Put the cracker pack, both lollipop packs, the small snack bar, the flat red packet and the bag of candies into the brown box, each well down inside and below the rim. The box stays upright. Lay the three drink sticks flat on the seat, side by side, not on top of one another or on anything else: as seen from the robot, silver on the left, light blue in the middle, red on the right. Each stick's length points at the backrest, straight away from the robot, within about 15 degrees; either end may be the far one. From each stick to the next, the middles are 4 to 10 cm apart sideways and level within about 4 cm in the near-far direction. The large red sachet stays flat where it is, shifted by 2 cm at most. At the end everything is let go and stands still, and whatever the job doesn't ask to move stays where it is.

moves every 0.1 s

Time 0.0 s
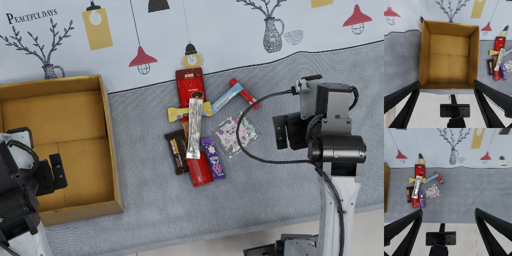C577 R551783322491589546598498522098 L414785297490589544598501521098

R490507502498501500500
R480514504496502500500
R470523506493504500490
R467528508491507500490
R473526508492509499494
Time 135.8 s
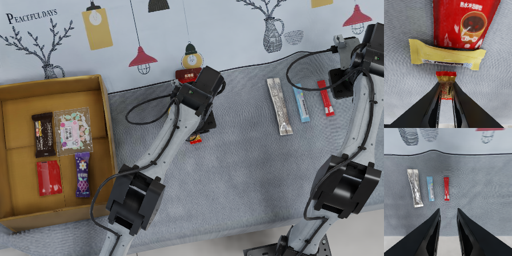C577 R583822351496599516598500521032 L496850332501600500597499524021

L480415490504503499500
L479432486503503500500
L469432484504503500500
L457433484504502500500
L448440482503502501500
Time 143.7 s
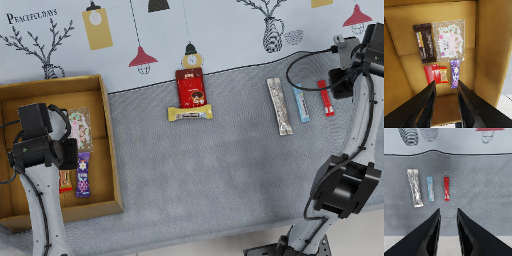C577 R583822351496599516598500521032 L422820310498598517600502502040

L544484503493523498500
L534495502492518498500
L533502505491517498500
L535506509492518499500
L531506508493517499500
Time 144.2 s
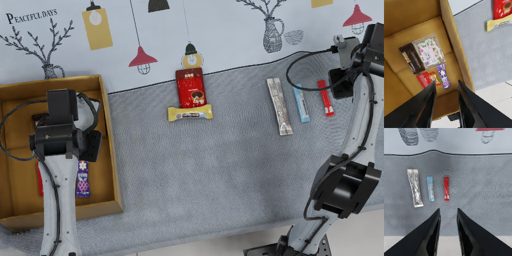C577 R583822351496599516598500521032 L436814315503598517597501477040

L535507510494518499500
L535508512495519499500
L532509511495517500500
L534510512495518500500
L536509514495519500500
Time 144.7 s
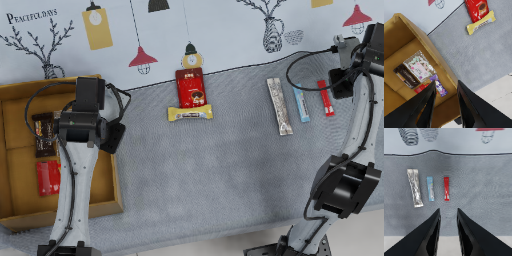C577 R583822351496599516598500521032 L449814321506598517590502456040

L532509513495517500500
L534511512495518500500
L535512512495520500500
L531512510495517501500
L535514511495519501500
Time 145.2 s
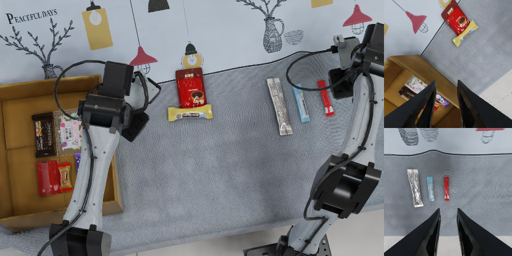C577 R583822351496599516598500521032 L462813328510598518578504437040

L536515511495520501500
L532515510495518501500
L534518510494519501500
L535520510494520501500
L531520509494518501500
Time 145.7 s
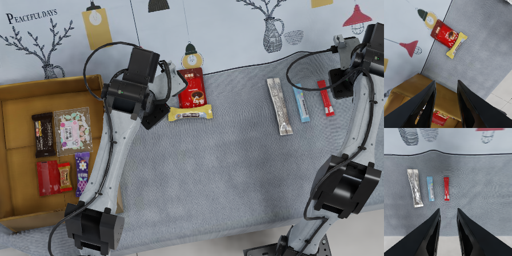C577 R583822351496599516598500521032 L474814336514597518561506421040

L533525507494519502500
L534528507494520502500
L530526506494518502500
L530534506494519502500
L529539504494520503500
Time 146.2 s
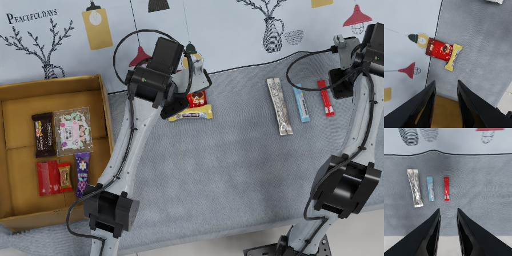C577 R583822351496599516598500521032 L486819342517597517543508410040

L525538503494518503500
L521541500493518503500
L515540497492516503500
L511538496492515503500
L509532495493511502500
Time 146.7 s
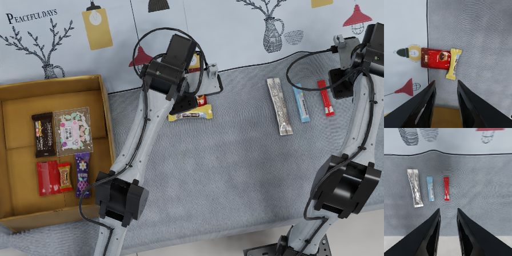C577 R583822351496599516598500521032 L491828345517598512525508404040

L508531493493509502500
L507529492493507502500
L506532492492505502500
L506535491491504502500
L505535491491503502500
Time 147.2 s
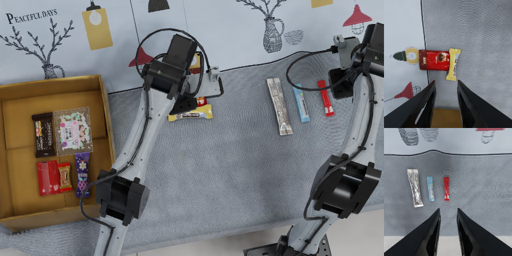C577 R583822351496599516598500521032 L491830345517598511520507402040

L506536492491503503500
L506536493491503503500
L506537494491502503500
L506532494492502502500
L506525494494502502500
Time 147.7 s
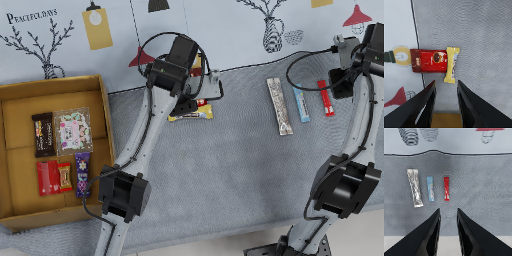C577 R583822351496599516598500521032 L491835344516599506519503402040

L506521494495502501500
L506520494495502501500
L505520494495502501500
L505520494494502501500
L505521493494502501500
L505520493494502501500
L505520494494501501500
L505520493494501501500
L505520494494501501500
L505520494495501501500
L505520494494501501500
L505521493494501501500
L505520493494501501500
L505520493494501501500
L505520493494501501500
L505520493494501501500
L505521493494501501500
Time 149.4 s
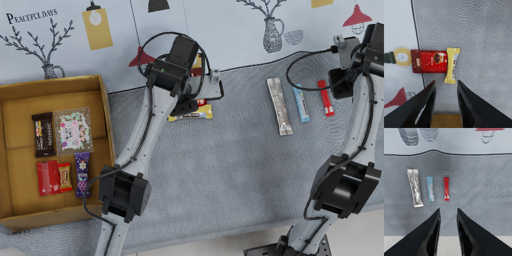C577 R583822351496599516598500521032 L491836344516598506519503402040

L505520494494501501500
L503517495495501502500
L501512496497501501500
L501507497
L501505497
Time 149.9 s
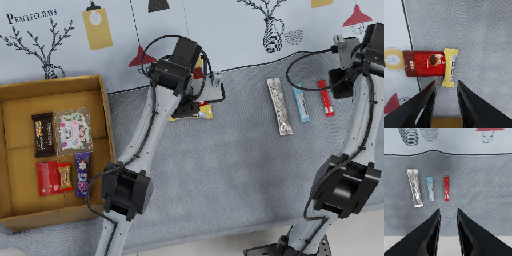C577 R583822351496599516598500521032 L492839343515599503518500402040

L501505497
L501504497
L501504497
L501503497
L501502498
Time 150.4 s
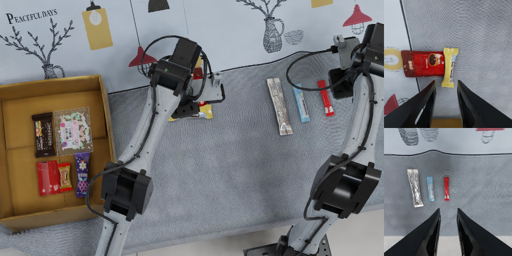C577 R583822351496599516598500521032 L492840343515599503518500402040

L501502498
L503513497499503501500
L505522496499505500500
L505522495499505500500
L506519497500505500500
L506512501502505499500
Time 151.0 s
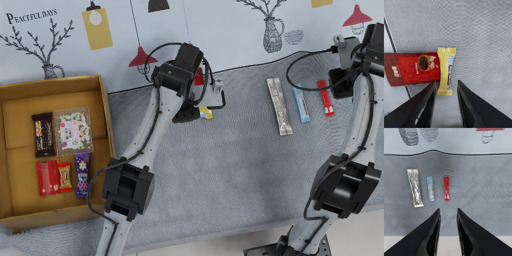C577 R583822351496599516598500521032 L493848342514599500514497401040

L505511502502505499500
L504512500501504499500
L503511499
L503511499
L502508499
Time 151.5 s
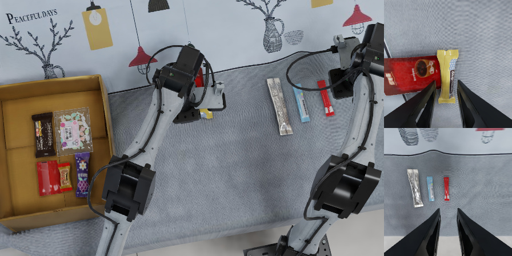C577 R583822351496599516598500521032 L493852342515599500512499401040

L502508499
L502510498
L501509497
L502505498
L502504498
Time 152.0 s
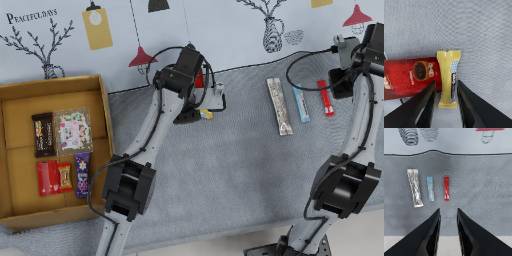C577 R583822351496599516598500521032 L493854343515599501511499401040

L502502497
L501502497
L501502496499501500495
L501502496499501500495
L501502496499501500495
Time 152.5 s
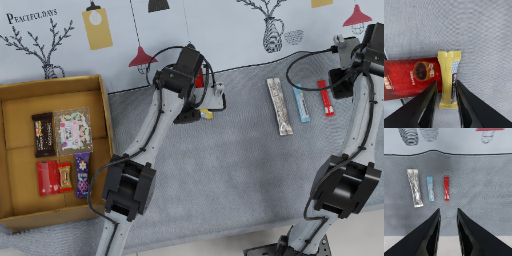C577 R583822351496599516598500521032 L493854343515599501511499401035

L501502496499501500495
L501502496499501500495
L501502496499501500495
L501501497500500500495
L501499499500500500495
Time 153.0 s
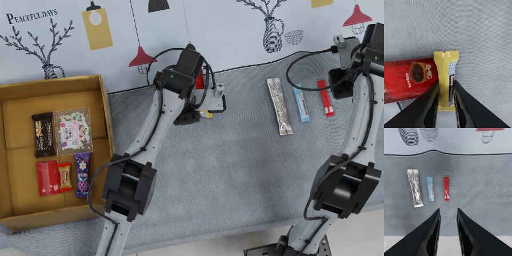C577 R583822351496599516598500521032 L494856342515599500511498401027

L501497500501500500495
L500496501501500500495
L500496501501500500495
L500496500501500500495
L500496500501500500495
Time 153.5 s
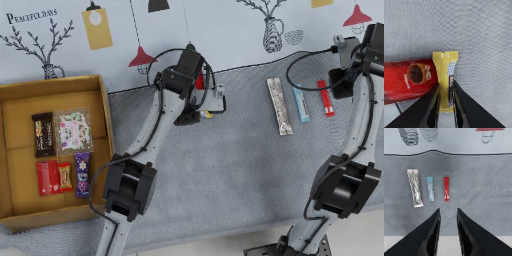C577 R583822351496599516598500521032 L494856342515599500511498401023

L500496500501500500495
L500495500501500500508
L500495500
L500495500
L500495500
L500495500
L500495500
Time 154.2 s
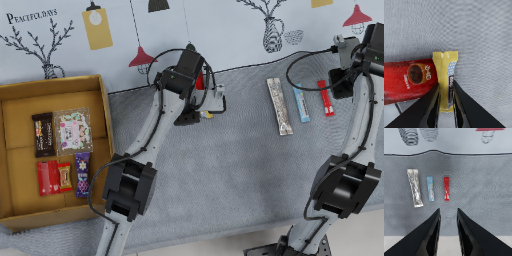C577 R583822351496599516598500521032 L494856342515599500511499401023

L500495500
L500495501
L500495500
L500495501
L500495501
L500495500
L500495500
L500496501
L500495501
L500495501
L500495501
L500495500
L500495501
L500495501
L500495501
L500495501
L500495501
L500496501
L500496500
L500482501
L500469501
L499452501502494499500
L497445498502489499500
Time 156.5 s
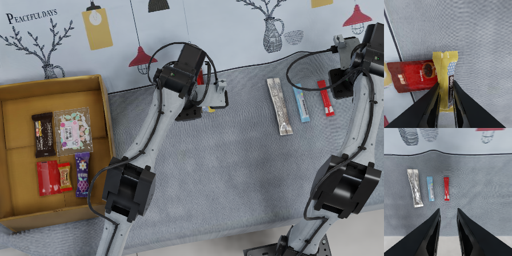C577 R583822351496599516598500521032 L495847344517599504512502401023

L491445493500481500500
L487443493499476499500
L479446492499472499500
L471450491499469500500
L461458490498468500500
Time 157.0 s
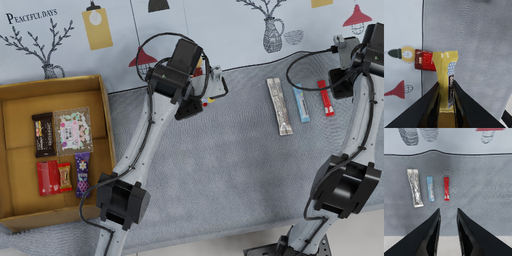C577 R583822351496599516598500521032 L494826341519597511535504406023

L451464492498467501500
L443477493498467501500
L440488492497467502500
L454497495497474502500
L457499500499475502500
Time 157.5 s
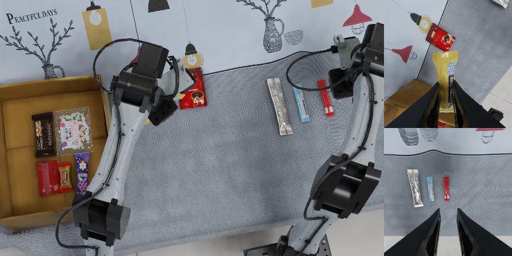C577 R583822351496599516598500521032 L477816337516598514563501423023

L455502501501475501500
L459503502501478501500
L455499504504477501500
L454497507505475501500
L460500505504479501500
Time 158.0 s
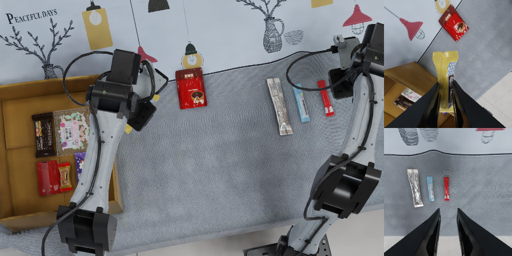C577 R583822351496599516598500521032 L463816333513598515580499440023

L457500506504477501500
L454501504504475501500
L459502504503478501500
L455500504504477502500
L453500503504476502500
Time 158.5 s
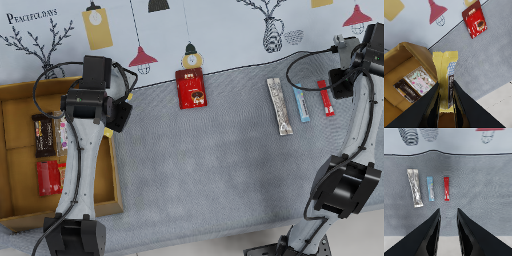C577 R583822351496599516598500521032 L450816332510598519592499460023

L459501502503479502500
L455501502503477502500
L452501502503475501500
L458502501503478502500
L454505500503477502500
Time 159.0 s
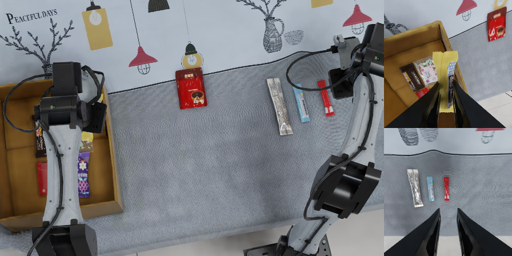C577 R583822351496599516598500521032 L437816331506598521598498483023

L454509499503476502500
L459509501503479502500
L463519503503480502500
L468529504504481503500
L472530504503483503500
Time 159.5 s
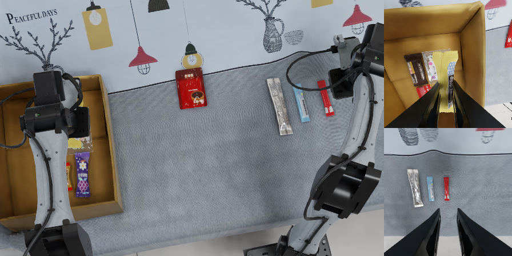C577 R583822351496599516598500521032 L427824328503598520600497502023

L476529507504487503500
L480524512506491504500
L483525510505493504500
L484517509504494504500
L484514510504494504500
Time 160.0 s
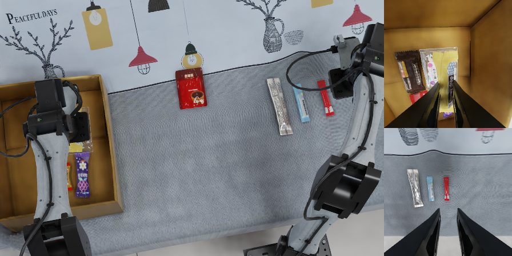C577 R583822351496599516598500521032 L425832328502598521600497507023

L484514509504494503500
L485517506502494503500
L485517505502494503500
L485513506502494503500
L485514505501494503500
